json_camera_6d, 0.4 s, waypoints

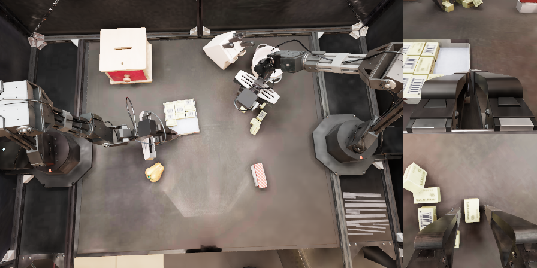R 151 -96 939, -26 52 82, -81 -58 11, 33. L -90 2 911, 89 -4 45, 15 96 -22, 1. Camera 917, 0 -22 -98
{"right": {"position": [0.151, -0.096, 0.939], "rotation": [-0.527, 0.633, -0.567, -0.810, -0.575, 0.111], "gripper": 0.033}, "left": {"position": [-0.090, 0.002, 0.911], "rotation": [0.420, -0.268, -0.867, 0.151, 0.963, -0.224], "gripper": 0.001}}

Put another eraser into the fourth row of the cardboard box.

{"right": {"position": [0.151, -0.097, 0.939], "rotation": [-0.529, 0.631, -0.567, -0.810, -0.574, 0.118], "gripper": 0.009}, "left": {"position": [-0.090, 0.002, 0.911], "rotation": [0.417, -0.270, -0.868, 0.155, 0.962, -0.224], "gripper": 0.000}}
